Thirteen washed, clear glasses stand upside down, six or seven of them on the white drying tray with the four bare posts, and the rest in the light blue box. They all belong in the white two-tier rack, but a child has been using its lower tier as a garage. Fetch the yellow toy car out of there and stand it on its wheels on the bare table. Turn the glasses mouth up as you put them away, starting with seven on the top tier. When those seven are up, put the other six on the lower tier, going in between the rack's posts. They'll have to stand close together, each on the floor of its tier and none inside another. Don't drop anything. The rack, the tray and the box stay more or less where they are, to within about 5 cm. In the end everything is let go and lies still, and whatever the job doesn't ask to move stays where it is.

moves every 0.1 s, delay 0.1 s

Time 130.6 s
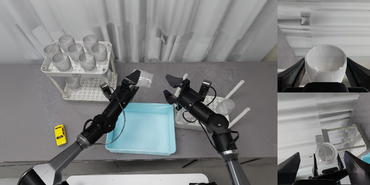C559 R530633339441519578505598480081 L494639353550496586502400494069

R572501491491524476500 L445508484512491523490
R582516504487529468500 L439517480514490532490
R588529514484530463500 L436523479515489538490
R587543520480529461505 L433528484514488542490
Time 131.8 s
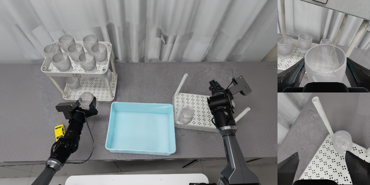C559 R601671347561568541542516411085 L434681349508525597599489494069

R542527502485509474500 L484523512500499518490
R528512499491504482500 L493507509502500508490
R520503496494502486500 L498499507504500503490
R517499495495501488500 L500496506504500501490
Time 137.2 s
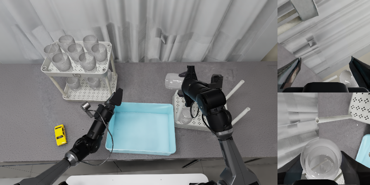C559 R532647352476569568498570429063 L487648343545478586515407468092

R433495517504491528490 L562498496487517471500
R451489513506494522490 L546503498490512481500
R469477510509496516490 L528509500494507492500
R479469509512498513490 L517511501497504498500
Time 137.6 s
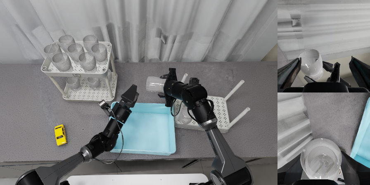C559 R521655354465571561492563422063 L499645342549474583489404476092

R484464508513498511490 L511512501498503502500
R485463508514498511490 L510512501499502503500
R485464507513499511490 L510512501499502503500
R485464508513499511490 L510512501499502503500
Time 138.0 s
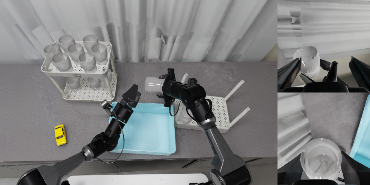C559 R520655354464570561492563423063 L499646342549474583488403477092

R487466507513499509490 L509510500499502503500
R491470506511499508490 L507506499
R495476505509500505490 L504503499
R498484505507500503490 L502501499
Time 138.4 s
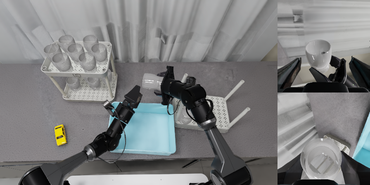C559 R517648355458562566488568428063 L501648342550475583490403477092

R500491504504501502490
R500496502
hold
hold
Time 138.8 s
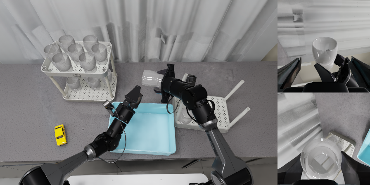C559 R517646356457560568487570430063 L501648342551475583490403477092

hold
hold
hold
hold
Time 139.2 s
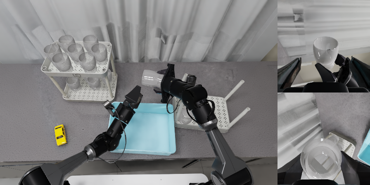C559 R517646356457560568486570430063 L501648342551476583490403478092

hold
L503497509
L507494518
L512490528500500499500
L514489534
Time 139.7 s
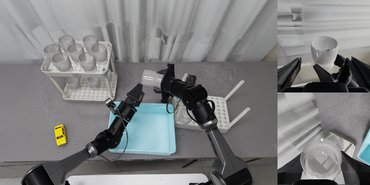C559 R517646356457560568486570430063 L505645348551475582490403477092

L512488531
L510488527499499499500
L505490520
L502492515500499498500
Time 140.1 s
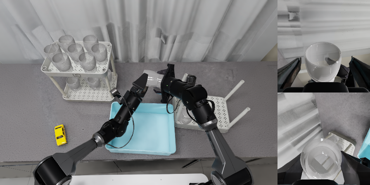C559 R517646356457560568486570430063 L510642355551475582489403478092

L498495509
L496496505
L495496503500499499469
L494495502501499499469
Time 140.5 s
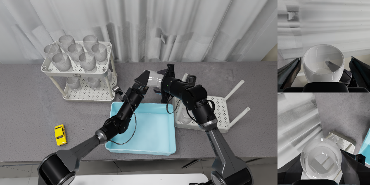C559 R517646356457560568486570430063 L511643357551476582489403478074

L494495502501499498483
L494494501501499498492
L494494501501499498492
L495494501501499498492
R501508499497499498519 L492485499504499497490
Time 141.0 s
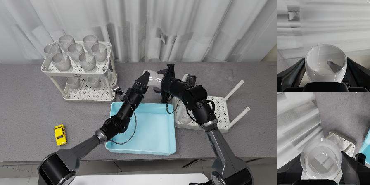C559 R516646356457559568486570430063 L511643357551476582490403478070

R501514498495499497519 L490476497506498495490
R506513495495499497512 L487478497506499495490
R512511491494499497500 L487479495506500495490
R521506483497496493500 L480482495505499497490
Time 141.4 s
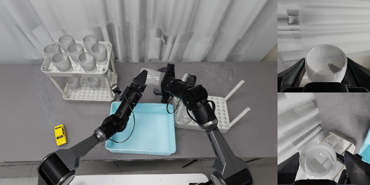C559 R518645356457559568486570430081 L508642359550475583489403477070

R526502477499492489500 L474485496505497499490
R528496470509481475500 L462489494506494504490
R528491467517472464500 L453493492506491508490
R526494466522465455500 L445502481508489520490
